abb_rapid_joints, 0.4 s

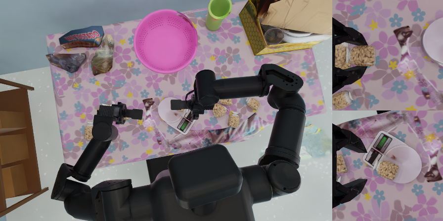R joints 109 -145 -86 -116 -90 82 -26, 267 -105 92, 0 0 -100, 98 -18 0, 76. L joints 0 51 -29 -119 -47 25 -84, 303 272 61, -1 0 -100, -96 28 1, 57. Camera 216 56 1175, 6 -1 -100, -18 -98 0
T_ROB_R: MoveAbsJ [109.4,-145.5,-86.2,-116.3,-90.0,81.5,-25.6], vmax, fine, tool0;
T_ROB_R: g_MoveTo 75.8;
T_ROB_L: MoveAbsJ [-0.3,51.4,-29.2,-119.4,-47.2,24.7,-84.0], vmax, fine, tool0;
T_ROB_L: g_MoveTo 56.8;

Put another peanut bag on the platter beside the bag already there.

T_ROB_R: MoveAbsJ [86.0,-132.5,-47.2,-141.5,-37.5,63.7,14.1], vmax, fine, tool0;
T_ROB_R: g_MoveTo 78.4;
T_ROB_L: MoveAbsJ [-10.2,42.7,-38.1,-123.1,-56.7,26.3,-96.1], vmax, fine, tool0;
T_ROB_L: g_MoveTo 17.1;
